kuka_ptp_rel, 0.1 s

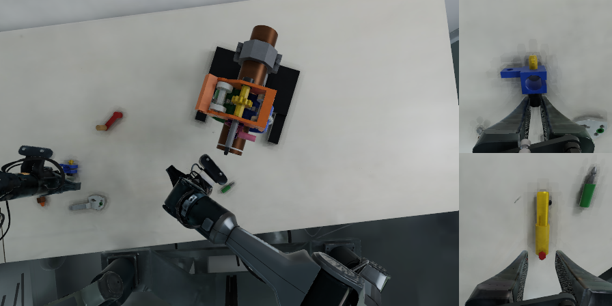R joints 59 129 -96 10 61 107, 212 93 56, -6 10 -99, -80 -61 -1, 36. L joints 31 109 -54 -1 42 43, 258 463 25, -1 -1 -100, -16 -99 1, 15. Camera 296 -17 696, 2 1 -100, -5 -100 -1

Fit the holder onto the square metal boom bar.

R: GRIP(36.3)
L: PTP_REL {A1 -0.02, A2 0.10, A3 -0.07, A4 -0.01, A5 -0.08, A6 -0.02}
L: GRIP(0.0)
